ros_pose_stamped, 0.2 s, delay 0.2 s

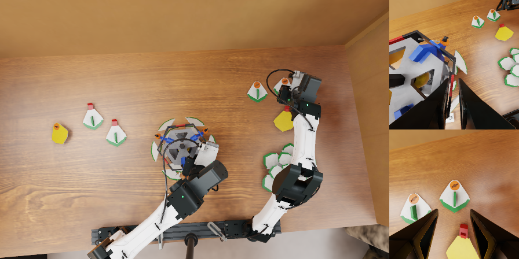R 537 -428 75, 48 -12 -87, -23 -97 0, 56. L 290 -68 211, 53 -19 -83, -35 -94 0, 16. Camera 271 -28 1115, 12 -2 -99, -4 -100 1
right_pose: {position: {x: 0.5371, y: -0.4279, z: 0.0751}, orientation: {x: 0.960, y: -0.113, z: 0.255, w: 0.031}}
right_gripper: {position: 0.0559}
left_pose: {position: {x: 0.2904, y: -0.0679, z: 0.2113}, orientation: {x: 0.941, y: -0.168, z: 0.288, w: 0.050}}
left_gripper: {position: 0.0161}

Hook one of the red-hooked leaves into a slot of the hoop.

right_pose: {position: {x: 0.5372, y: -0.4280, z: 0.0752}, orientation: {x: 0.960, y: -0.112, z: 0.255, w: 0.031}}
right_gripper: {position: 0.0562}
left_pose: {position: {x: 0.2814, y: -0.0628, z: 0.2325}, orientation: {x: 0.939, y: -0.169, z: 0.293, w: 0.053}}
left_gripper: {position: 0.0165}
